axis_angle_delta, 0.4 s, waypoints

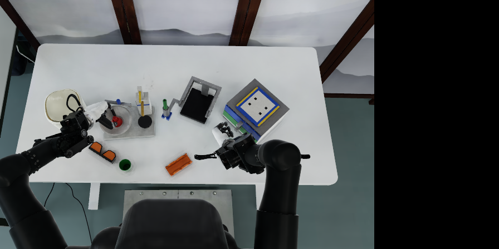R 449 -250 58, 25 -75 -61, 22 66 -72, 57, tips -55 116 179, -60 191 193, -61 125 142, -81 131 131, -100 135 121. L 499 218 78, 5 -66 -75, 97 22 -13, 28, tips 44 110 194, 51 167 207, 49 121 147, 71 121 140, 92 120 134. Camera 59 -41 1165, 36 -1 -93, 0 -100 1

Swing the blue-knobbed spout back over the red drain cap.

right position: 0.0 0.0 0.0; rotation: -0.07 0.57 0.82 0.1; gripper: 6.1; thumb: 0.0 0.0 0.0; index: 0.0 0.0 0.0
left position: 0.0 0.1 0.7; rotation: 0.90 0.32 0.31 0.4; gripper: 3.5; thumb: 0.0 0.0 0.0
